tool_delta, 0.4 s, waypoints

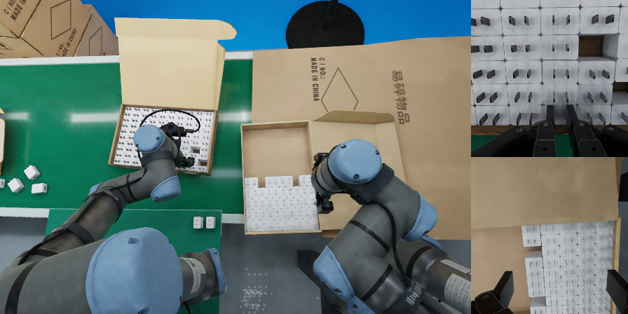R 164 761 105, 0 100 0, -1 0 -100, 88. L -271 939 214, 0 100 0, 99 0 -11, 14. Camera 934, -8 97 25, 100 8 0

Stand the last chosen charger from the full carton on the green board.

R500500501500500500500 L500500485500500499487
